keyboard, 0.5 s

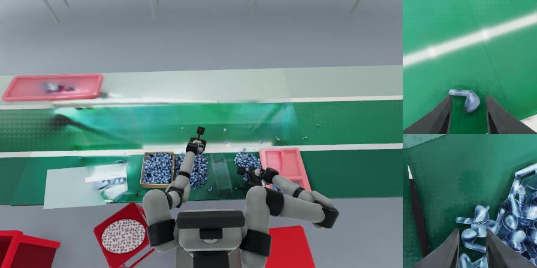R 243 1242 456, -31 95 7, 23 0 97, 25. L -34 1242 713, 20 78 60, 95 1 -33, 31. Camera 1260, -2 85 53, 100 2 0

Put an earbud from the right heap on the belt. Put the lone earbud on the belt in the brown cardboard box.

R> f5 x1 L> d1 f9 s1 x1
